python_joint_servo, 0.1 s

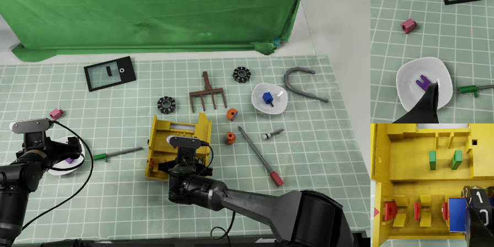R joints 65 103 -68 -36 55 94, 241 -7 97, 48 -5 -87, -11 -99 0, 16. L joints 7 54 -42 0 42 0, 263 325 198, 64 8 -77, 12 -99 0, 76. Camera -1 -1 860, 44 0 -90, 0 -100 0
right.servo_j([1.138, 1.792, -1.182, -0.622, 0.958, 1.647])
right.gripper.move(0.016)
left.servo_j([0.118, 0.948, -0.726, -0.004, 0.729, 0.006])
left.gripper.move(0.076)

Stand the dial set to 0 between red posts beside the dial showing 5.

right.servo_j([1.134, 1.814, -1.174, -0.632, 0.928, 1.668])
right.gripper.move(0.000)
left.gripper.move(0.077)
